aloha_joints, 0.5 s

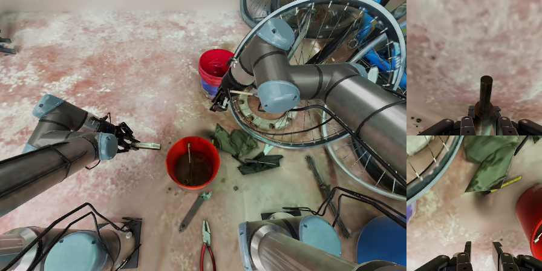R joints 92 -96 116 -116 -69 -72, 443 -68 227, 9 36 -93, -97 25 0, 32. L joints 84 -87 138 -140 -125 88, 361 253 75, -6 -57 -82, 100 -8 -2, 26. Camera 63 11 743, 44 -6 -89, -6 -100 3
[1.464, -1.525, 2.411, -2.449, -2.177, 1.538, 0.30, 1.600, -1.682, 2.025, -2.030, -1.208, -1.260, 0.36]

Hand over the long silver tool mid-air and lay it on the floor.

[1.648, -1.560, 2.592, -2.542, -2.253, 1.672, 0.00, 1.600, -1.682, 2.025, -2.030, -1.208, -1.260, 0.36]
